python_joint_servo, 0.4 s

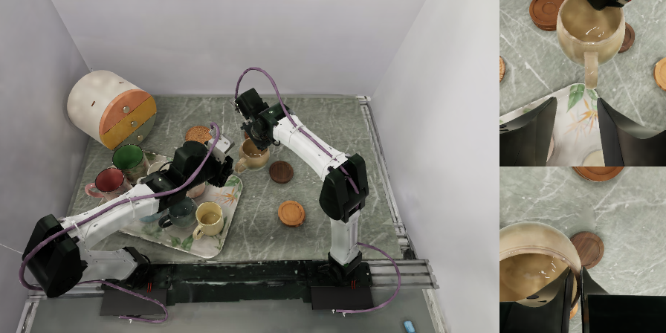R joints 37 113 106 -57 17 -3, 387 -81 169, 51 1 -86, 50 -81 29, 6. L joints -44 71 48 -3 -2 1, 283 42 197, 67 -60 -44, -67 -74 -2, 43. Camera -177 5 958, 51 -4 -86, -2 -100 4
right.servo_j([0.644, 1.978, 1.847, -0.994, 0.299, -0.056])
right.gripper.move(0.006)
left.servo_j([-0.766, 1.245, 0.846, -0.060, -0.036, 0.025])
left.gripper.move(0.043)

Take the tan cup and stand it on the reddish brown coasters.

right.servo_j([0.647, 1.988, 1.857, -0.993, 0.300, -0.055])
right.gripper.move(0.000)
left.servo_j([-0.778, 1.299, 0.828, 0.017, -0.022, 0.011])
